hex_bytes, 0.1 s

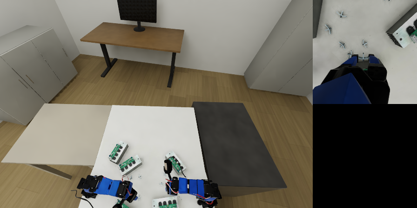R 81 800 87, 0 100 0, 98 0 19, 24. L -100 771 56, 14 99 -3, 80 -13 -58, 24. Camera 876, 1 77 64, 100 -1 0

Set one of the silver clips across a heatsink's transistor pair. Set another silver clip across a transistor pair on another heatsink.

7A97FE7B87FA80082EE407608227AC79C7FF7DDE4B
